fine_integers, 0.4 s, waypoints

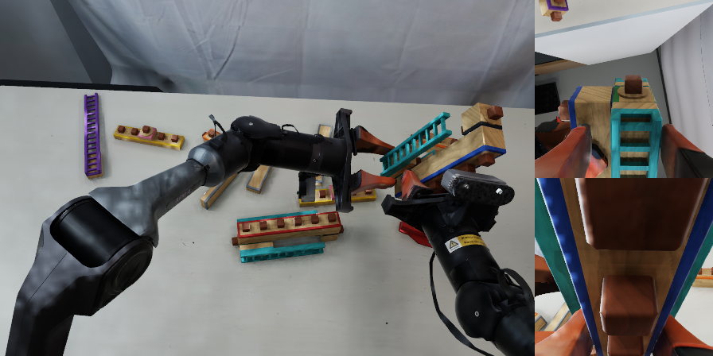R 346 -223 234, 95 13 -29, 4 -96 -29, 31. L 378 -175 223, 4 -97 -26, 98 -2 21, 45. Camera -7 -9 758, 55 3 -83, 5 -100 0
34649,-22339,23395,-23209,2066,-16872,3121,37788,-17525,22274,14857,12337,-9050,4454

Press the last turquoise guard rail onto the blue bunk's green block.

34763,-21351,23210,-23157,2212,-16160,0,36783,-11340,24143,16728,11229,-6753,4534
